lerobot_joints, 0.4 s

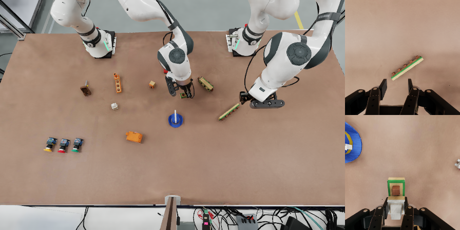R joints 75 44 -22 -91 34 140 111, 380 103 64, -1 20 -98, -96 -27 -5, 32. L joints -44 1 27 -130 0 131 -17, 502 388 203, 0 -1 -100, 2 -100 1, 46. Camera 826 28 928, -33 -2 -94, 0 100 -2
{"right_j1.pos": 75.4, "right_j2.pos": 44.5, "right_j3.pos": -21.7, "right_j4.pos": -91.0, "right_j5.pos": 33.7, "right_j6.pos": 139.7, "right_j7.pos": 111.0, "right_grip.pos": 36, "left_j1.pos": -44.0, "left_j2.pos": 1.1, "left_j3.pos": 27.1, "left_j4.pos": -129.9, "left_j5.pos": 0.0, "left_j6.pos": 131.2, "left_j7.pos": -16.6, "left_grip.pos": 52}

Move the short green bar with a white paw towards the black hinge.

{"right_j1.pos": 75.1, "right_j2.pos": 52.1, "right_j3.pos": -21.2, "right_j4.pos": -81.5, "right_j5.pos": 37.8, "right_j6.pos": 140.0, "right_j7.pos": 124.6, "right_grip.pos": 0, "left_j1.pos": -44.0, "left_j2.pos": 1.1, "left_j3.pos": 27.1, "left_j4.pos": -129.9, "left_j5.pos": 0.0, "left_j6.pos": 131.2, "left_j7.pos": -16.6, "left_grip.pos": 51}
